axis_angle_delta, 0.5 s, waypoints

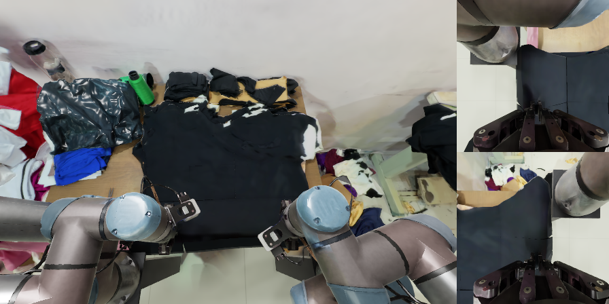R 137 -165 104, 0 -1 -100, -100 -1 0, 9. L 131 164 99, 0 1 -100, 100 0 0, 9. Camera 74 2 762, 43 -1 -90, -1 -100 0

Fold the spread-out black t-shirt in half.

right position: 6.7 0.2 15.3; rotation: 0.67 0.69 0.26 0.2; gripper: 0.0
left position: 6.9 0.5 15.5; rotation: -1.00 -0.06 -0.05 0.2; gripper: 0.0
